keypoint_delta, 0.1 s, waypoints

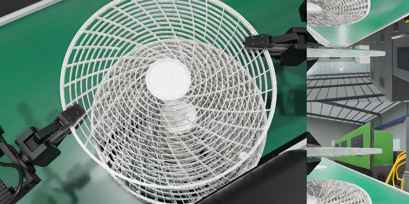R 220 566 339, -100 1 6, 1 100 0, 14. L -158 566 175, 71 0 70, 0 -100 0, 14. Camera 836, 0 94 34, 100 0 0

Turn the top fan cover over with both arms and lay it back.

R510499504499458502499540503 L501501499500515500500487500
